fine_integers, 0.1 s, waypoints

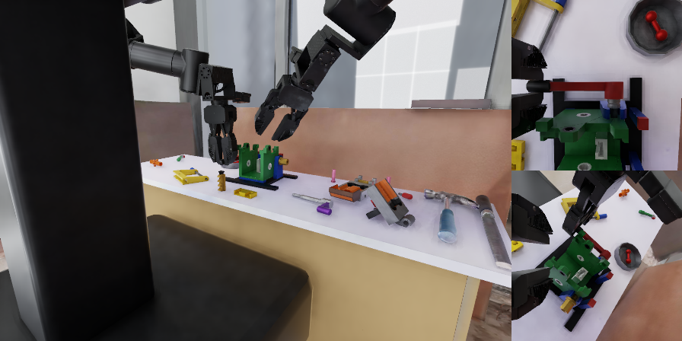R 244 -77 151, 14 63 -77, 70 -61 -37, 33. L 218 65 65, 2 -3 -100, 2 -100 3, 17. Camera -368 -459 231, 80 55 -25, 57 -82 0
24356,-7672,15091,-23480,-9026,-5125,3270,21756,6485,6494,31152,387,345,1676

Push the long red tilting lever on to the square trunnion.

24345,-7695,15090,-23487,-9005,-5084,3350,21781,5668,6605,31096,386,351,0
